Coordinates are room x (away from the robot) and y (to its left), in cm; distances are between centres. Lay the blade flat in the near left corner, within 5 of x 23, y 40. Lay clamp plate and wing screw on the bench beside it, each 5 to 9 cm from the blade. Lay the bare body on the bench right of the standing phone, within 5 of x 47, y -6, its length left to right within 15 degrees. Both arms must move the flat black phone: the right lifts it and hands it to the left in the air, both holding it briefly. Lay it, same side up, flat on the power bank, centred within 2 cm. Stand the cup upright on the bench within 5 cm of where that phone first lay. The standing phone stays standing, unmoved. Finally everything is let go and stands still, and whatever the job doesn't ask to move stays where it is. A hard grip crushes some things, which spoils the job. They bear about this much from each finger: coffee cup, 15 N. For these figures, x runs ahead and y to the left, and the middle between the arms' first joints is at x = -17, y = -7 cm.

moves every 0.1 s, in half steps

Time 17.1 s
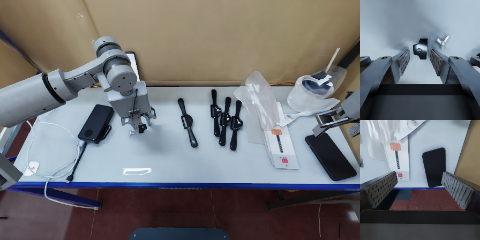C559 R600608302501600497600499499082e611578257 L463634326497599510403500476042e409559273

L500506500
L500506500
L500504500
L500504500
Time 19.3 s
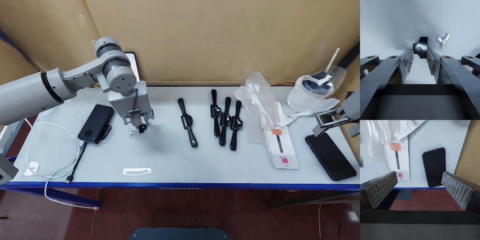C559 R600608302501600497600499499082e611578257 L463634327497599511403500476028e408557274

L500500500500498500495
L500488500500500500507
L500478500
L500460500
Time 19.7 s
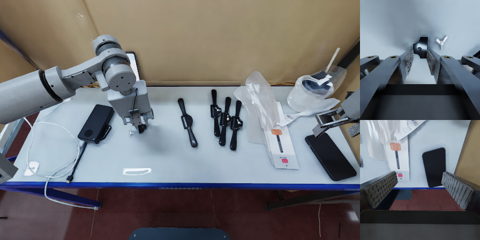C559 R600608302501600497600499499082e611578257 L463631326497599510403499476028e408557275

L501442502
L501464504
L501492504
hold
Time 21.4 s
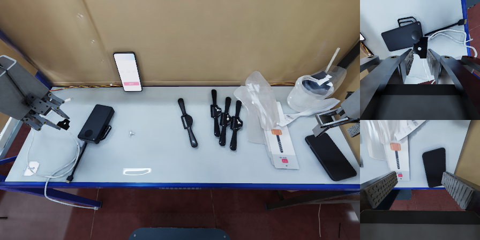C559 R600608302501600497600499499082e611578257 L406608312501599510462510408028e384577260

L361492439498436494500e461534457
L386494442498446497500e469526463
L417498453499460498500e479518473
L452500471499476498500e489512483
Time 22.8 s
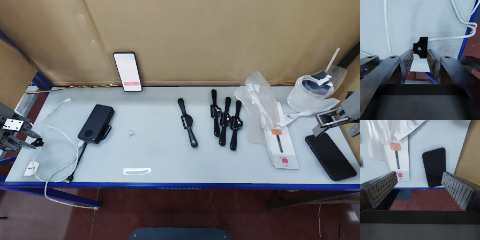C559 R600608302501600497600499499082e611578257 L382627305500600503500503400028e374587245

L485580497491500502500e486512475
L491532495e495504491
L498506497
hold
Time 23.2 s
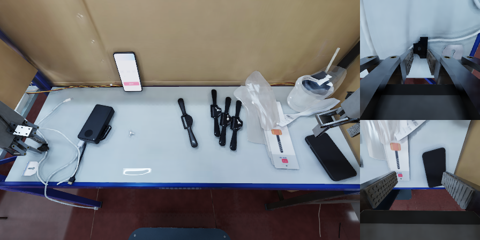C559 R600608302501600497600499499082e611578257 L381634304500600501499501400028e372588243

hold
hold
hold
L500500500500498500514
L500500500500498500513
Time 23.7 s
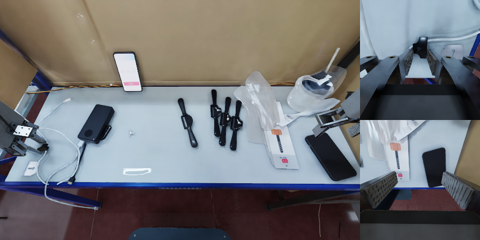C559 R600608302501600497600499499082e611578257 L381634304500600501499501400033e372588243

L500500500500500500510
hold
hold
hold
hold
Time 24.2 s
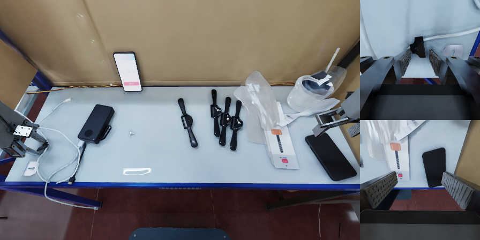C559 R600608302501600497600499499082e611578257 L380634304500600501499501400038e372588243

L500488500
L500476500
L502452499
L504432499
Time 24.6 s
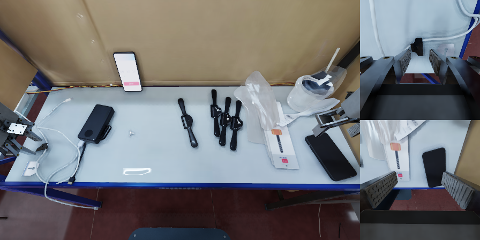C559 R600608302501600497600499499082e611578257 L381627303499600499499499400038e373586246

L507426502
L507426499
L507424499
L508424501
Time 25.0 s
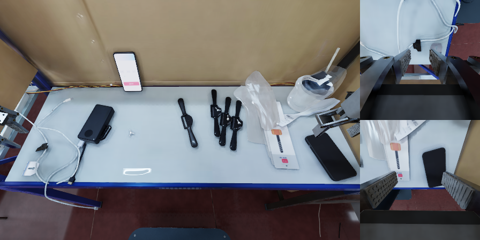C559 R600608302501600497600499499082e611578257 L382611302499600499500499400038e375581253

L505458503
L502488503
hold
hold
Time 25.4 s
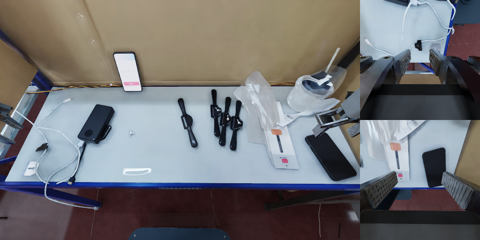C559 R600608302501600497600499499082e611578257 L382607303499600501499501400038e376580255

hold
L501530504498492507500e504510489
L496596508494476522500e514532466
L487640503496472534500e519546447
L487616493498482530500e514538453
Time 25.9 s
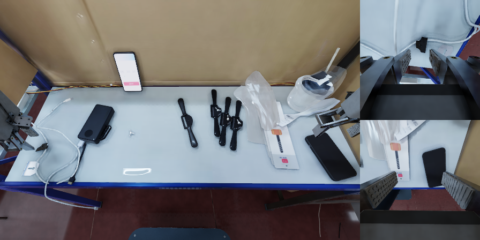C559 R600608302501600497600499499082e611578257 L381627304483598497516500401038e378585250

L495550491497494512500e507516479
L499508496
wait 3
L498502501
L497504502
L498504501
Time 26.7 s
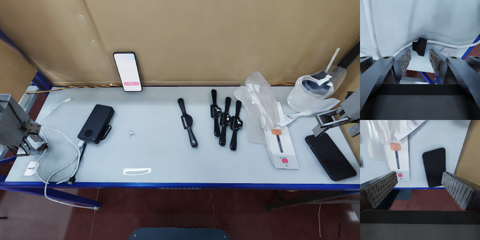C559 R600608302501600497600499499082e611578257 L380631304479598496517500402038e379586247

L498504501
L498504501
L497504500
L500504500
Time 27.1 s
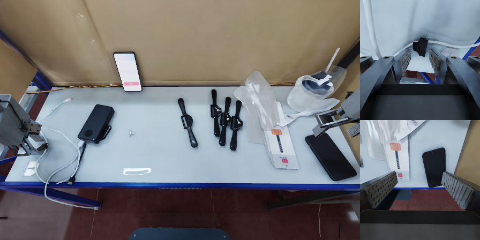C559 R600608302501600497600499499082e611578257 L380632304479598497517500402038e379587247

L500506500
L500506500
L500504500
L497504500
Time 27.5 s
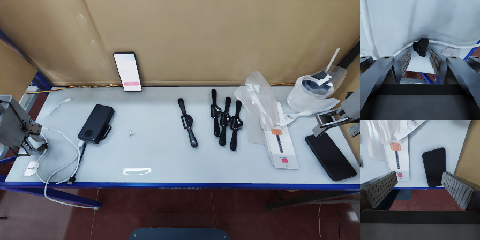C559 R600608302501600497600499499082e611578257 L380633304479598497518500402038e379587247

L497506500
L500506500
L500504500
L500504500
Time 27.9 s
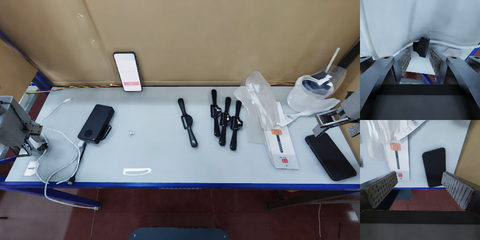C559 R600608302501600497600499499082e611578257 L380634304480598497518500402038e378587246

L500506500
L500506500
L500500500
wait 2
L502498499
L502496499
hold
L500500500500500500495
L500500500500500500495
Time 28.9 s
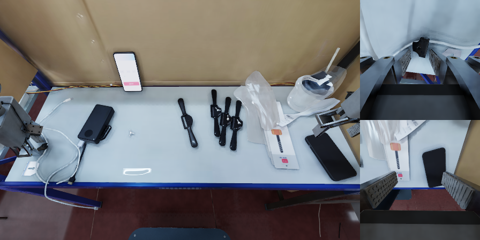C559 R600608302501600497600499499082e611578257 L380634304479598497518500402036e379587246

L500500500500500500495
L500500500500500500493
L500500500500500500493
L500500500500500500493
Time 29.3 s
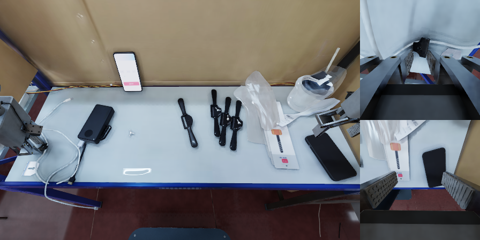C559 R600608302501600497600499499082e611578257 L380633304479598497518500402027e379587246

L498500501500500500493
L500500500500500500495
L500500500500500500495
L500490500500500500507
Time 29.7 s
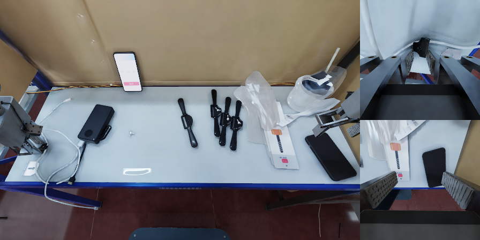C559 R600608302501600497600499499082e611578257 L380633304479598496518500402027e379587246

L499478498
L500486500
hold
hold
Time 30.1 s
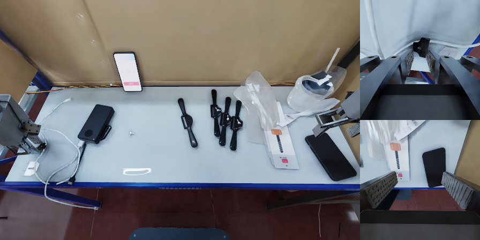C559 R600608302501600497600499499082e611578257 L380631303479598496517500402027e379587247

hold
L494500499
L490500497
L488502497
L490502497
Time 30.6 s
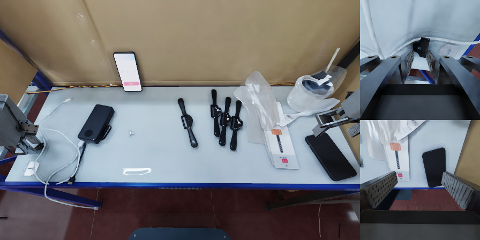C559 R600608302501600497600499499082e611578257 L378631303479598496518500402027e378587247

L492500496
L493500498
L493502498
L493502498
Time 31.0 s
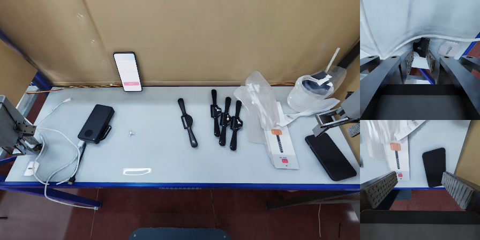C559 R600608302501600497600499499082e611578257 L377631303479598496518500402027e377587246

L493500498
L494500499
hold
L499502498
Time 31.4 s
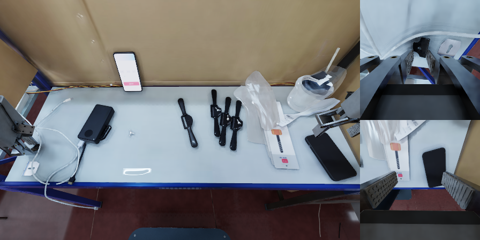C559 R600608302501600497600499499082e611578257 L376631303479598496518500402027e376587246

L499504498
L497504500
L497504500
L499504498
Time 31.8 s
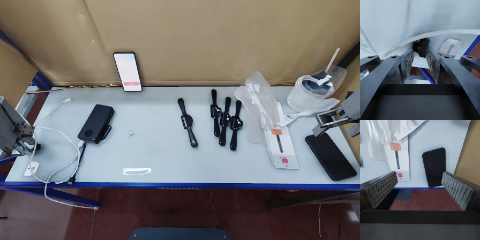C559 R600608302501600497600499499082e611578257 L376632303479598496518500402027e376587245

L499504498
L497504500
L497506500
L499506498
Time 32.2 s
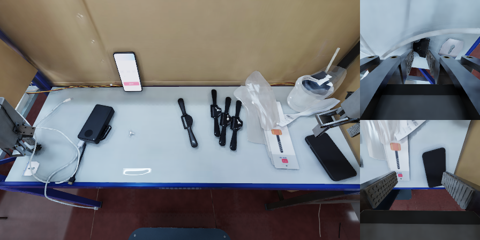C559 R600608302501600497600499499082e611578257 L375633303479598497517500402027e375587245

L499504498
hold
hold
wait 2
L500500500500500500514
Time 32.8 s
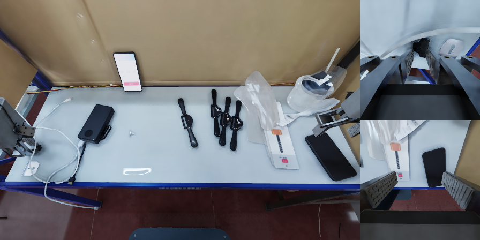C559 R600608302501600497600499499082e611578257 L375633302479598497517500402028e375587245

L499500498500500500511
L500500500500500500508
hold
hold
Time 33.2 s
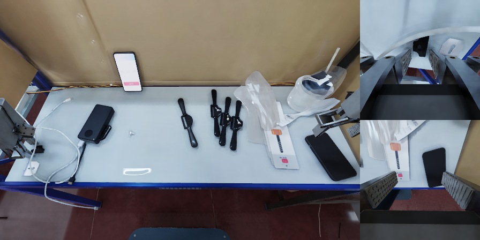C559 R600608302501600497600499499082e611578257 L375633302479598496517500402036e375587245

hold
L503488500
L504476499
L514454499502504496500
L521434501501508492500
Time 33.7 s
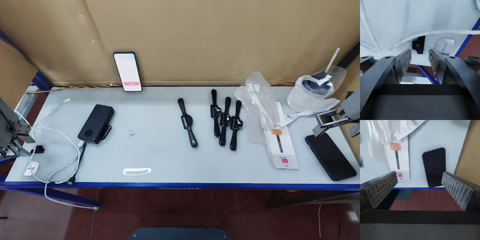C559 R600608302501600497600499499082e611578257 L377626301481598496516499401036e376586247

L522428503503508490500
L524428501503508490500
L524428501501508492500
L522426503504508492500
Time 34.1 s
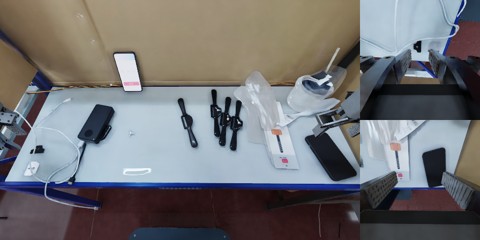C559 R600608302501600497600499499082e611578257 L382611301488599498510499400036e378581254

L512458503503504495500
L505490503
hold
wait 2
L516504510500510500500e505496503
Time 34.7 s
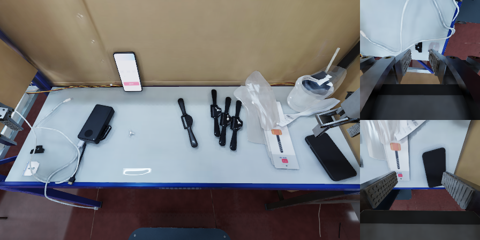C559 R600608302501600497600499499082e611578257 L384607302489599500507501400036e380579257

L564512536499534498500e518490516
L625522559499564496500e535478528
L673534562498584494500e551470536
L699544550495592494500e560464542
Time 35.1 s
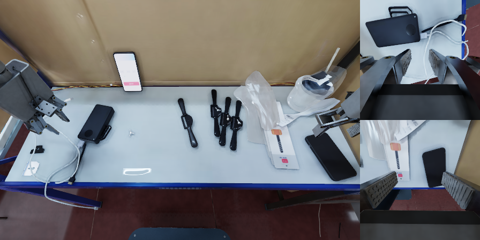C559 R600608302501600497600499499082e611578257 L414614314495600503456500410036e388574263

L700552529493592495500e565458541
L682552512495582497500e564458536
L648548501498568497500e558460528
L607538497498550497500e545470518
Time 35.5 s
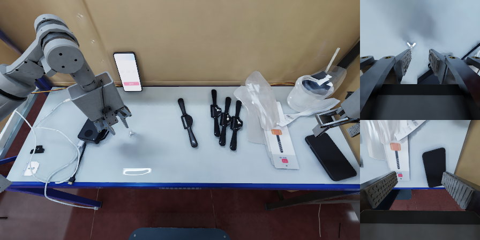C559 R600608302501600497600499499082e611578257 L450625316500600501414500450036e400567269

L557524498498528501500e530480512
L520508500500510500500e511492504
hold
hold
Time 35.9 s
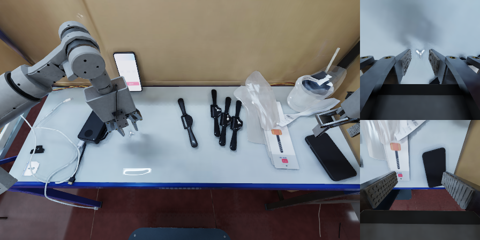C559 R600608302501600497600499499082e611578257 L455627316500600500410500457036e403565271

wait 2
L500510500501498502500
L500520500
L498522501500498500500
L500522500500496500500
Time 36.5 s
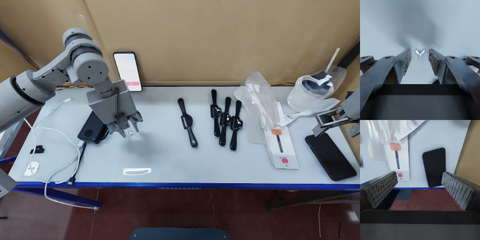C559 R600608302501600497600499499082e611578257 L455630317500600501410500456036e403566270

L499522498
L499522498
L500514500e491494505
L502506499e491490507
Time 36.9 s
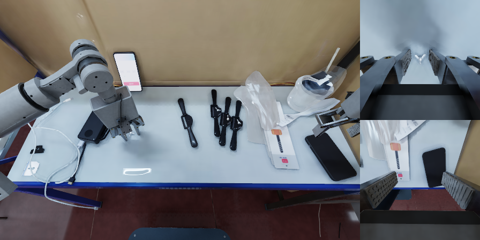C559 R600608302501600497600499499082e611578257 L455634316500600500411500455036e402566269

L496502501500500500495
L498500501500500500495
L500500500500500500495
L500500500500500500495
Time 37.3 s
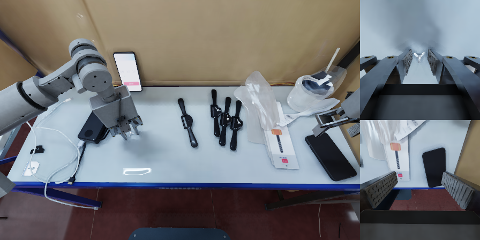C559 R600608302501600497600499499082e611578257 L455634317500600500411500455031e402566270

L500500500500500500495
L500500500500500500495
L500500500500500500495
L500500500500500500495
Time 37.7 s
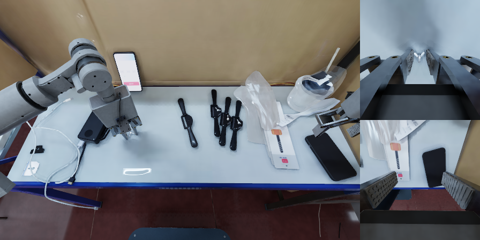C559 R600608302501600497600499499082e611578257 L455634317500600501411500455024e401566270

L500500500500500500495
L500500500500500500495
L500500500500500500495
L500500500500500500495
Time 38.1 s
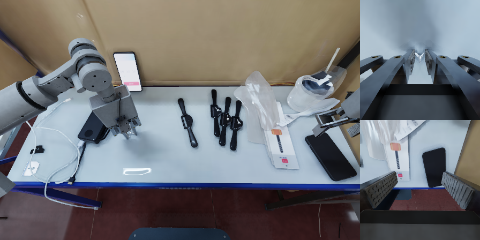C559 R600608302501600497600499499082e611578257 L455634317500600501411500455020e401566270

L500500500500500500495
L500500500500500500495
L500488500500500500507
L500476500
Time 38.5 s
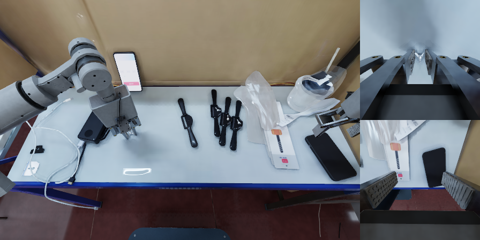C559 R600608302501600497600499499082e611578257 L455633316499600500411500455020e402565270

L501458502
L501444502
L501466502
L501492502
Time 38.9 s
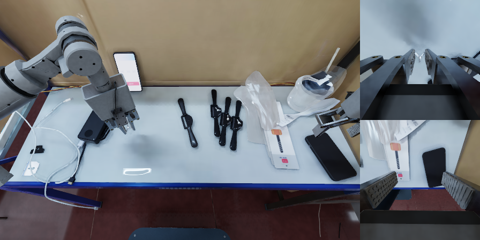C559 R600608302501600497600499499082e611578257 L455625317500600501411500455020e402562272

hold
hold
L493498498500496500500e499502498
L475492491500486503500e491514492
L452488484501474504500e484526482
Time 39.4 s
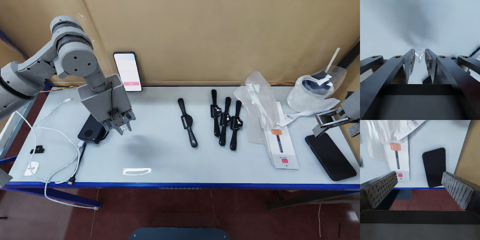C559 R600608302501600497600499499082e611578257 L451624315498600501415499448020e400565271

L430482479504462505500e472540474
L408478473504450505500e467546465
L388476468504438505500e462550458
L374474462507432505500e461550454
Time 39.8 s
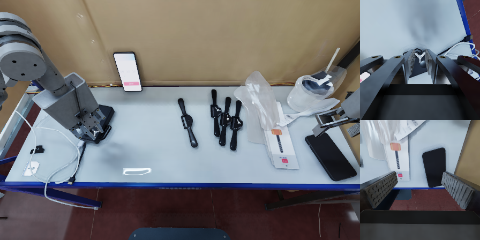C559 R600608302501600497600499499082e611578257 L429618309492600502444497417020e393574263

L367478454507430505500e463550450
L370484447504430505500e466544453
L387488446504436505500e471534459
L413490451504450505500e478526466
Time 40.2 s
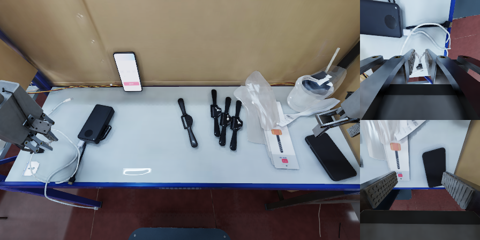C559 R600608302501600497600499499082e611578257 L402614298486599501491499400020e387582255

L450494468501472502500e488516479
L483500488500490500500e497506492
hold
hold
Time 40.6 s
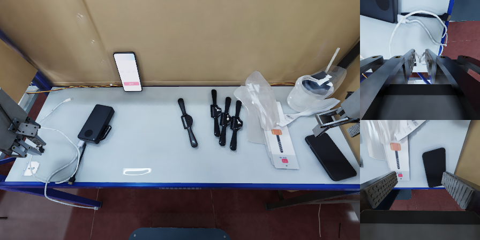C559 R600608302501600497600499499082e611578257 L398614295486599500500500400020e385584251

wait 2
L497524502e490508487
L490578503e471526457
L480618498e457536432
L477600487e463528443
